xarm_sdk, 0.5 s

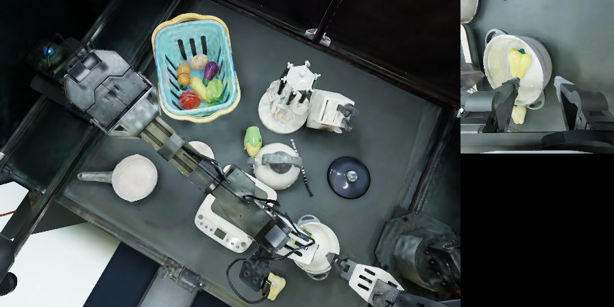R -103 -277 71, 0 45 -89, -1 -89 -45, 46. L -103 -159 76, 2 -45 -89, -1 -89 45, 45. Camera -117 0 707, 18 9 -98, 47 -88 1
right.set_servo_cartesian([-103.2, -277.2, 70.5, -153.4, -0.1, -0.4])
right.set_gripper_position(609)
left.set_servo_cartesian([-103.1, -158.7, 75.9, 153.2, -1.1, -0.2])
left.set_gripper_position(601)

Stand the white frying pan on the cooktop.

right.set_servo_cartesian([-135.0, -260.0, 121.2, -162.9, 0.5, -0.2])
right.set_gripper_position(704)
left.set_servo_cartesian([-121.6, -46.5, 117.6, 159.4, 7.0, 22.9])
left.set_gripper_position(608)
